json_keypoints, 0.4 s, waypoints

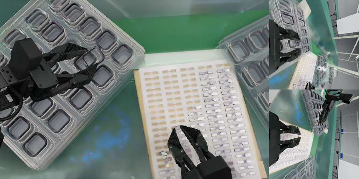R 267 -101 87, 79 26 -56, 34 -94 4, 13. L 446 93 88, 46 -72 -53, -84 -54 0, 39. Camera 164 3 863, 25 -1 -97, -5 -100 0
{"right": {"points": [172.1, -131.8, 154.5, 261.0, -85.3, 86.6, 272.2, -116.6, 88.0]}, "left": {"points": [391.7, 179.4, 151.5, 421.5, 77.6, 88.2, 471.3, 109.3, 88.1]}}

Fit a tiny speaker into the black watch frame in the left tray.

{"right": {"points": [172.0, -131.9, 154.4, 261.5, -86.7, 86.7, 271.7, -115.2, 87.9]}, "left": {"points": [389.2, 178.9, 165.2, 437.9, 95.3, 93.5, 454.0, 107.2, 93.4]}}
